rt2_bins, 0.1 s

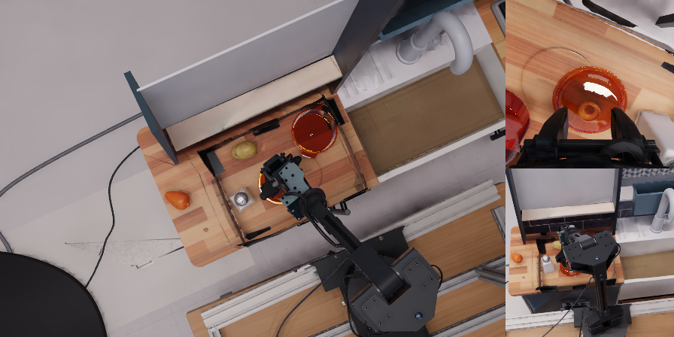R 248 89 39, 2 1 -100, -44 90 0, 42. Camera 222 154 1029, 6 -3 -100, -37 -93 0

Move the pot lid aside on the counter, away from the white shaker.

0 128 128 126 128 128 128 51
